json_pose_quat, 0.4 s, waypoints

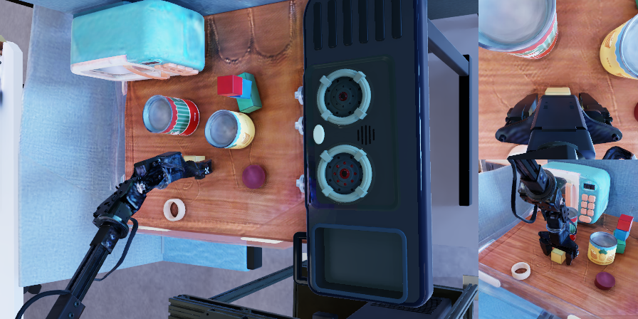R 336 73 19, 22 2 -98, 1 -100 -1, 51. Camera 364 -489 755, -2 53 -85, 3 -85 -53
{"arm": {"position": [0.336, 0.073, 0.019], "rotation": [0.008, -0.994, -0.003, -0.110], "gripper": 0.051}}

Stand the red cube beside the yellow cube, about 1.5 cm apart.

{"arm": {"position": [0.335, 0.072, 0.075], "rotation": [0.008, -0.994, -0.014, -0.111], "gripper": 0.052}}
